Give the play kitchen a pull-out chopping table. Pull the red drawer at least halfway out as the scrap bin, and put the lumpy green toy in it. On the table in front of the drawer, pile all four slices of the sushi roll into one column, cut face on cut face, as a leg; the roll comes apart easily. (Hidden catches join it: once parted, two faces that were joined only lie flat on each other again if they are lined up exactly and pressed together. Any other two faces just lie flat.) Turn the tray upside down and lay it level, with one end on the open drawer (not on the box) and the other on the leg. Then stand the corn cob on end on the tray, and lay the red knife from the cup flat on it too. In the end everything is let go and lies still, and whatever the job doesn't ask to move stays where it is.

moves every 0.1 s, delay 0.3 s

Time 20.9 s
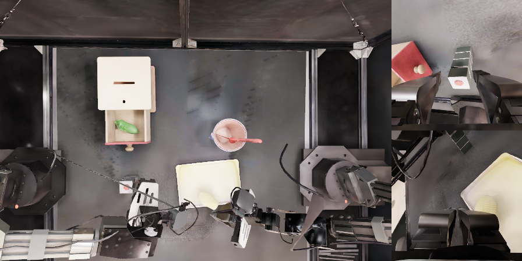C587 R515682189417555495467443425000 L463678208470592525524482595047

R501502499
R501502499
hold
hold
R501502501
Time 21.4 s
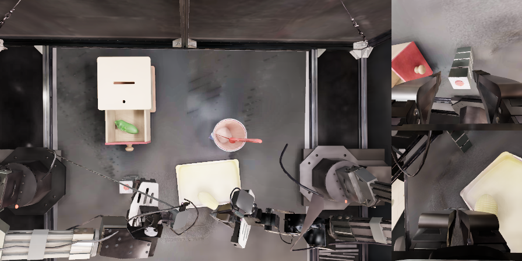C587 R515683189417555494467443424000 L463678209471592525524482595047

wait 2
R500502502496499493540 L506500497503507495495
R499504503491498487540 L513499492504513490495
R497504508488497477540 L515501489507523485493
R496503510489496471522 L514502489509529483495
R497502510492494467509 L512503489510532483494
R499504511497493465500 L512504489510533485500
R500505511501492464500 L511506490509534486495
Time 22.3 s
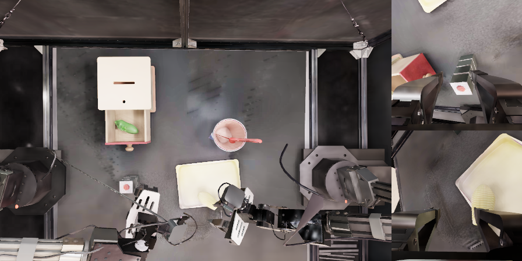C587 R515686189434573483457444429051 L467678206493593537542470585039

R500505511503492463500 L510507489508535487500
R499503510507492465500 L508507490507531489495
R499501510510493466500 L507507490506528491500
R500506509510495472500 L505506493504521494500
R499510507509497479500 L505505494503516496500
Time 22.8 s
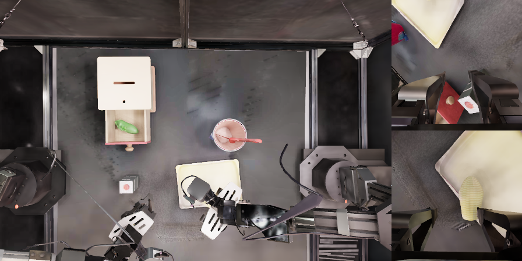C587 R515689192485597480444475421053 L471680201534585542569448550032

R499517503505499489500 L502505497502509498500
R499522501502500496500 L501503498501504499500
R498519501 L500503499
R499514500 L501503500
R501506500 L500503500
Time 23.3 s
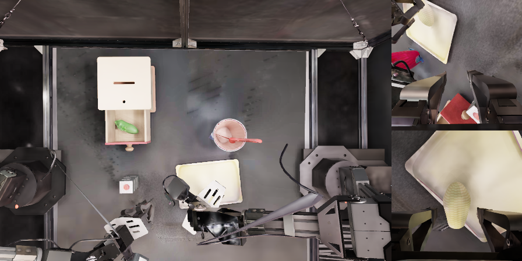C587 R515697195515599491444501417053 L473680199548580536575441531030

R503501500 L500504500
R504499501500501499460 L500503500
R504498500500500499460 L500503500
R503498501500500499461 L500503500
R504498501500501499464 L500503500
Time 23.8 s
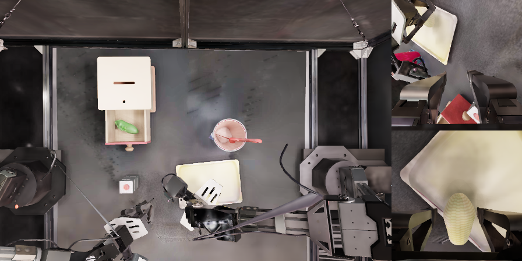C587 R514701195513599491444500417039 L473680198548580536575441531030

R503498499500500499464 L499502501
R502497500500500500464
R501497500
R500497500
R499497500
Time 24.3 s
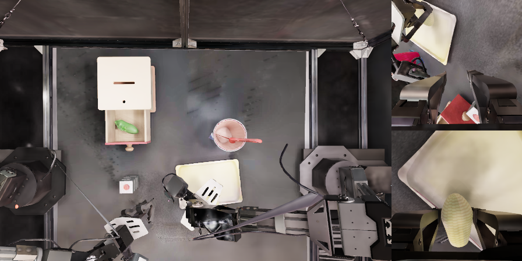C587 R515701195514599491444501417037 L473681198548580536575441531030

hold
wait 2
R500495500
R500492499
R499482500
R499473500
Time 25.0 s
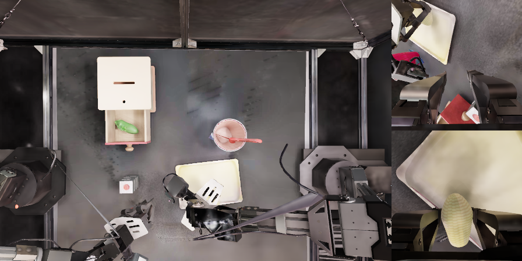C587 R515700195515599491444501417037 L473681198548580536575441531030

R495471499
R493472499
R494483499
R494490499
R494495499
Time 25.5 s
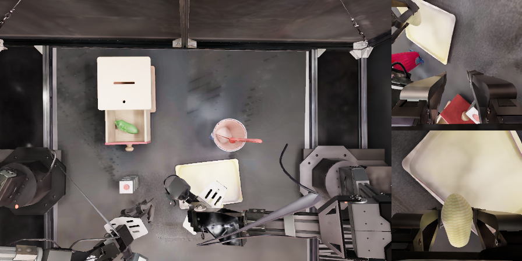C587 R516691195516598491444502417037 L473681198548580536575441531030

R494497499
R494496499
R493497499
R495498499
R497499499
hold
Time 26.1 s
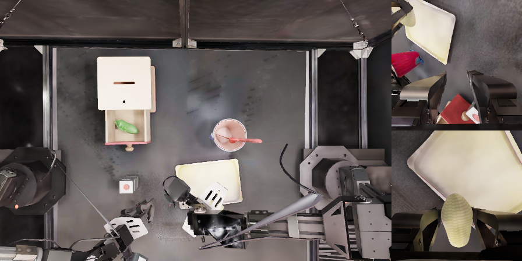C587 R516689195515598491444501417037 L473681198548580536575441531030

hold
hold
R500501497496501507490
R498500494492501514490
R498498492489502524490
R498498491488503530490
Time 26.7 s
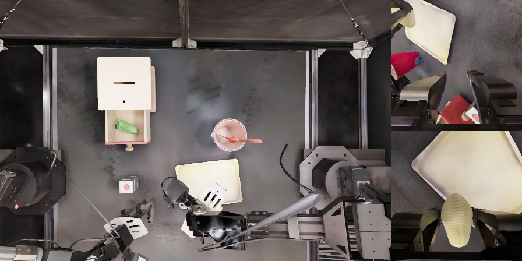C587 R514689194512599490444499417037 L473681198548580536575441531030

R496499492490505535490
R496499491493506536490
R497500491499505536490
R497500489504505536490
R499501486511504534490 L515504501502505498500
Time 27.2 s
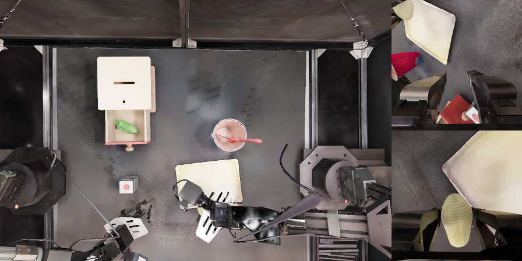C587 R512687189472593475450464421037 L473681198548580536575441531030

R500502488515505532490 L530507504503510496500
R500501491521505529490 L545513506504515494495
R501503493525506527490 L554515508504518493495
R501506495529507523490 L543522506502513494500
R503507496531507521490 L529528504501507496500
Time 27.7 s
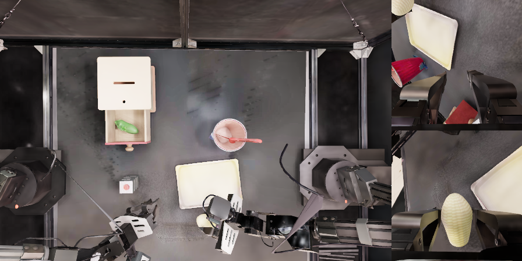C587 R508683182422561487474449418037 L481684199554577533576438521028

R502505498532509520490 L515527502500503498500
R501503498533511519490 L508523501
R500503499530512517490 L505512501
R501503499528512516490 L503505502
R501512501520510512490 L502500503
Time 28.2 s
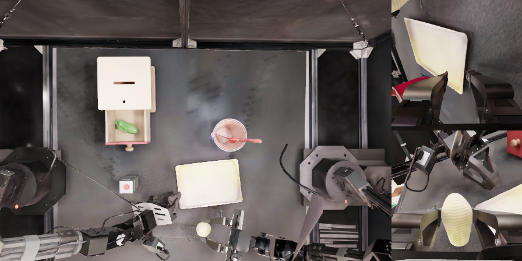C587 R507683178406528517477480405037 L492696200562574527574434511026

R501520501513507508490 L502499503
R502523502507504503490 L501500504
R502523503504502501490 L501499503
R502520504 L501499503
R502516504 L501499502
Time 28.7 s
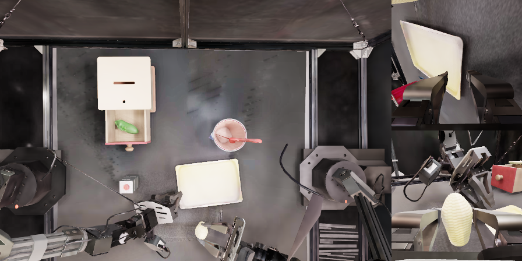C587 R507687176406505533466499406037 L492698200562574527575434509026

R503515504
R503514503 L501498499
R503511504
R502508504
R503508503
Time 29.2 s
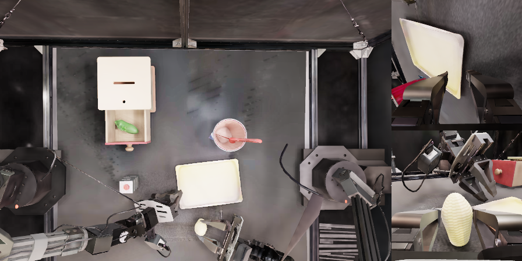C587 R507693176406504534466499406037 L492698201562574528574434510026

R503507504
R503508505502500498490
R503508504502500498490
R503507504
R503507504
R503508505502500498490
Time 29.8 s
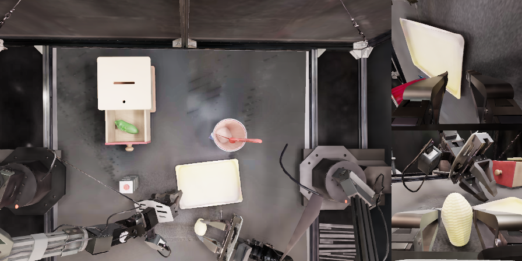C587 R507693176406503534466498406037 L492698201562574528574434510026

R503508504
R503507504502500498490
R503508504502500498490
R502507504
R503508505502500498490
R503507504
R503507504 L501499499
R503507504
R503507505502500497490
R502507504
R503507504
R503507504502500498490
R503507504 L500503501
R503507504502500498490 L500505500
R503507505 L499506500
R503508504502500497490 L499509501
R503508504502500497490 L498511500
R503508504502500497490 L497512501
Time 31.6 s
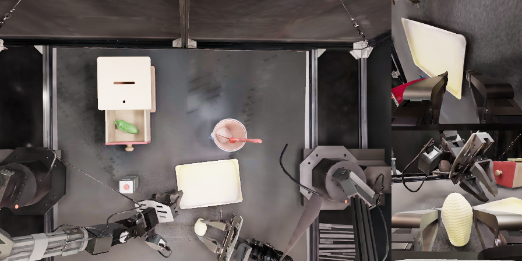C587 R507693176406503534466499406037 L493697201563573528573433511026

R503507504502500498490 L498511500
R503507504 L497511501
R503508504502500497490 L497511501
R503508504502500497490 L497512502
R503507504 L500500500500500500500
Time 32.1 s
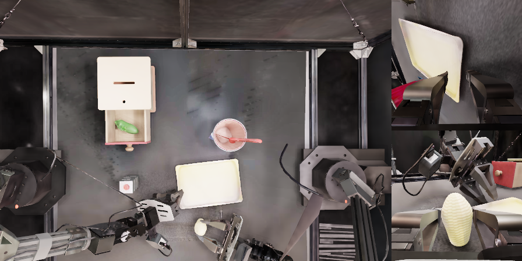C587 R507693176406502534466499406037 L493700201563573527573433511026

R503507504502500498490 L500500500
R503507504
R503507504
R503508504502500497490 L505501502
R503508504502500497490 L511500502
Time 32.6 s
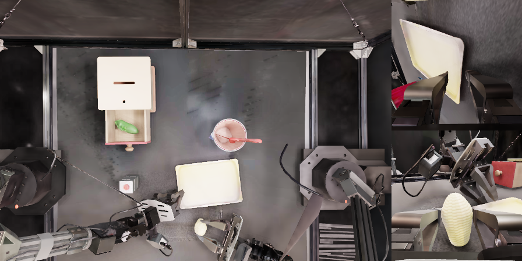C587 R507693176406502534466499406037 L494700201563572527573432511025

R503507504502500498490 L508502503500500500492
R503507504 L502505504500499500492
R503508504502500497490 L498507504500499501488
R503507505502500497490 L496508503500499501492
R503507504 L494509503501499501486
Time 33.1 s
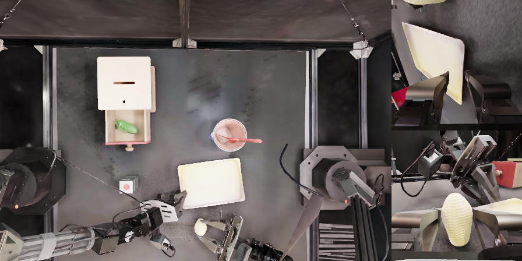C587 R507693176406502534466499406037 L497699200564572527572431511018

R503508504502500497490 L493509502501500501490
R503507504 L492509502
R503508504502500497490 L493508502
R503508505 L494495502
R503508504502500497490 L494483502
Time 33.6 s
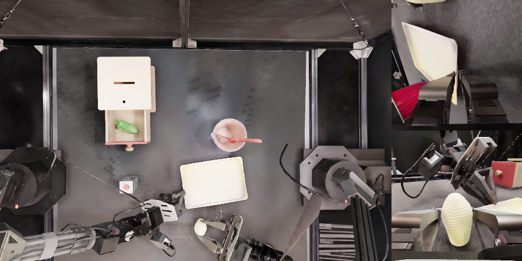C587 R507693176406502534466499406037 L497699200565571527571431511003

R503508504502500497490 L494472502
R503507504 L496465501
R503508504502500497490 L498475500
R503508504502500497490 L500487500
R503508504502500497490 L501494498
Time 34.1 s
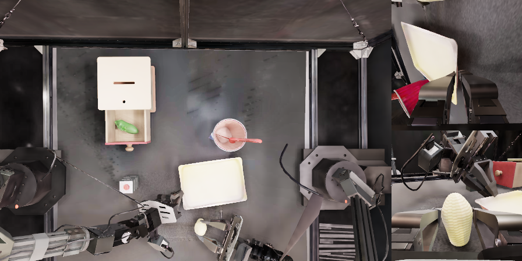C587 R507693176406502534466499406037 L495692201563572527573432510003

R503507504502500498490 L501496498
R503508504502500497490 L501496498
R503507504 L502495500
R503507504502500498490 L501497499
R503508504502500497490 L500498500
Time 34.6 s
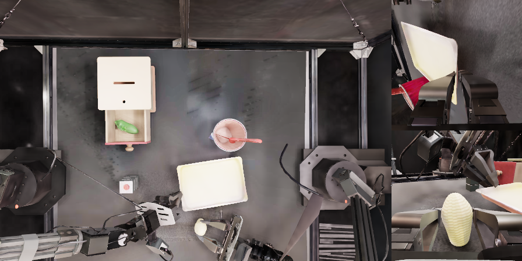C587 R507693176406502534466499406037 L494690201563573527573432511003

R503508504502500497490
R502507504
R503507505
R503507504
R503508504502500497490
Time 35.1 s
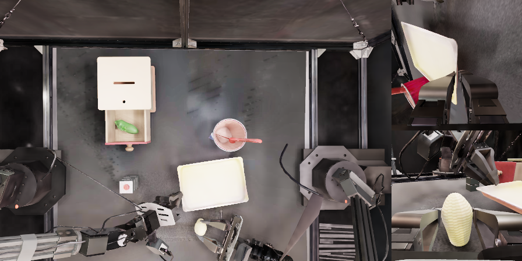C587 R507693176406502534466499406037 L495689201564572527572432511003

R503508504502500497490
R503508504502500497490
R501504502502500497516 L492489497500499499498
R500501500502500498516 L485479495501497498498
R500500501501501498514 L474467492500496496498
R500497501 L465464491500495496498
R503497500 L466466492500492497498
R505495499 L468471494500488499498
R518487495 L471476497500484502498
R528478492 L474476497500482504498
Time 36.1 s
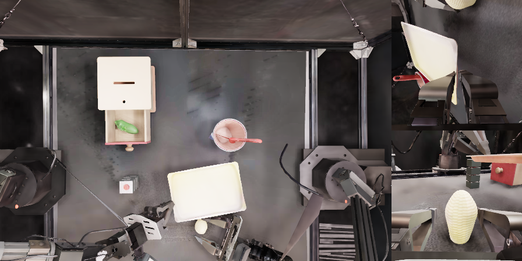C587 R507694175406505534465500406053 L486673197568567531566426516003

R525475499491504505500 L478476496499482505498
R515475507480508510500 L480477495497482505498
R504474519473512513500 L483482496497484505498
R499474524471513514500 L487486496497487505498
R496472526470514515500 L493493497499493503498
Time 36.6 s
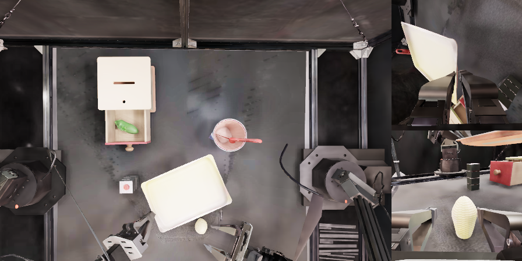C587 R514687172407505537463485408053 L475661195555570546563430533003

R494472527470515516500 L498498499500497501498
R493473524470515517500
R493474523471514517500 L501502500
R493474523471514518496 L501502500
R493474523471514519500 L501502500
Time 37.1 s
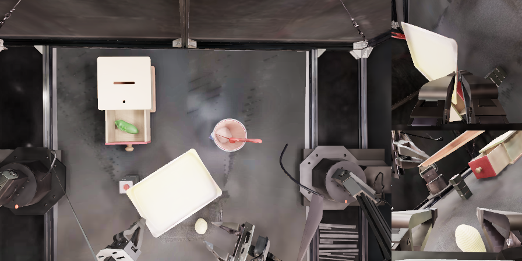C587 R513677179414506550457440432053 L472657194547573549561433542003

R493475523472514519500 L501502500
R494475523473514519500 L501502500
R494478520477512517500 L501502499
R494480518480511515500
R496484515485509511500
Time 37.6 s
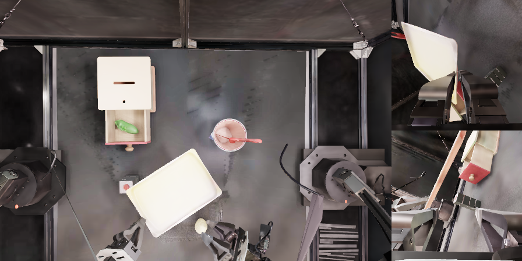C587 R510667186423511563470407479049 L472657194547573549561433542003

R497488513488507508500
R498492509494505505500
R499496507499503502500
R499497505
R499498506
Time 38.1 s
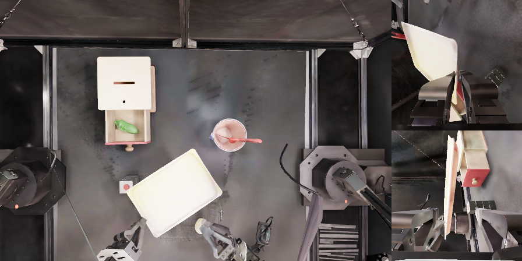C587 R508660191429516568488401510049 L472657194547573550561433542003

R499498506
R500498505
R500498504
R500499502
R500499502
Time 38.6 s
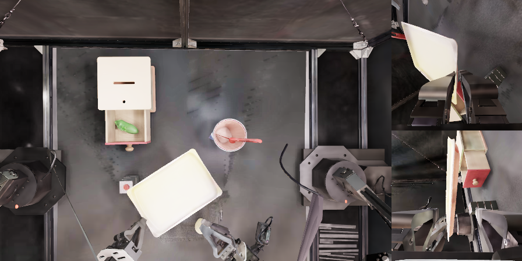C587 R507659192430516570489401511049 L472657194547573550561433542003

hold
hold
hold
hold
R491504512497500501500
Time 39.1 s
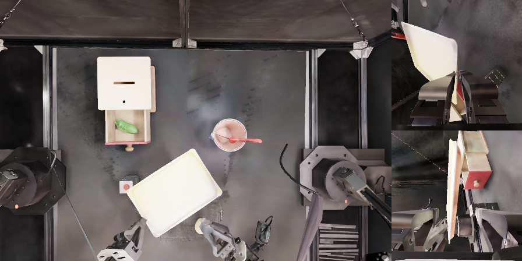C587 R507659192430515570489401510049 L472657194547573550561433542003

R483506522495500502500
R481507527494501502500
R488506518496501501500
R490504512
R489503510
R488504510
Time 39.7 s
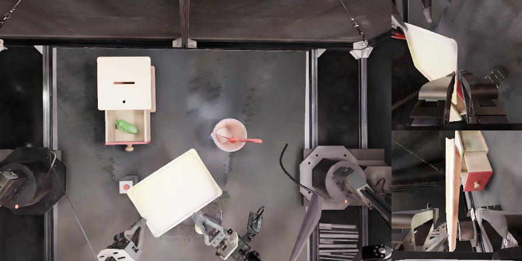C587 R501661200431517570491402516049 L472657194547573550561433542003

R489503511
R491504507
R491503504
R494504501
R494504502
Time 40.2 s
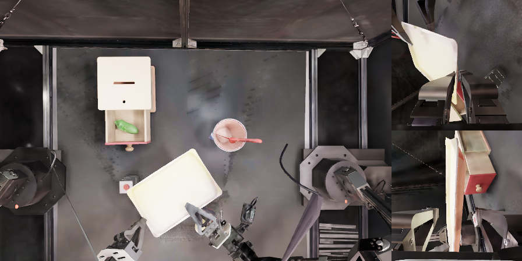C587 R498661205431518570491402516049 L472657194547573550561433542003

R493504503
R492503504
R494504503
R496503500
R497503499
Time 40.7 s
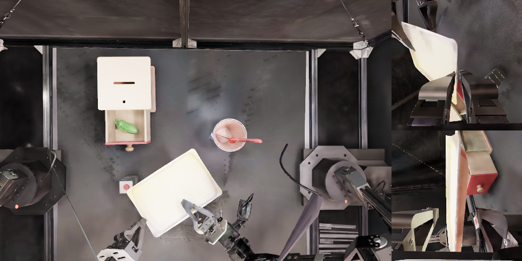C587 R495661207431517570491402516049 L472657194547573550561433542003

R497502498500499500460
R497503498499499500460
R498503499500500500466
R499502499500500500485
hold
